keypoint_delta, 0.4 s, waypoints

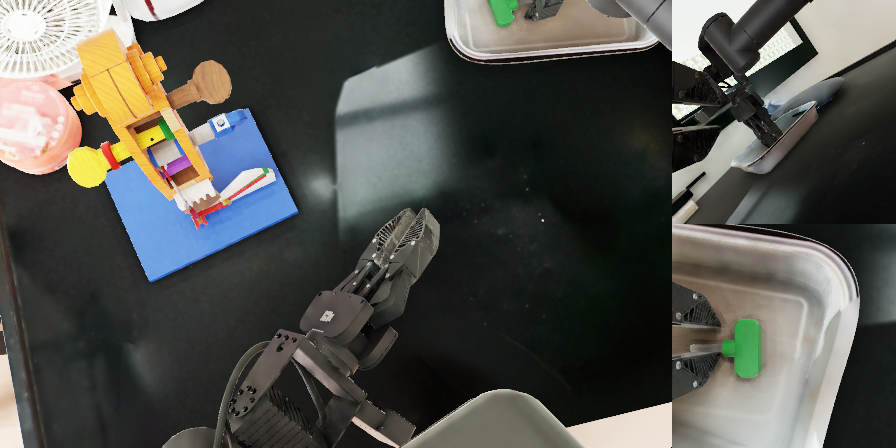R 253 912 464, 2 100 0, -29 1 96, 23. L 83 750 136, 55 23 80, -58 79 17, 20. Camera 928, 0 98 18, 100 0 0

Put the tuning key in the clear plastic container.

R499470499501501497498501506 L499500501499505500504498499
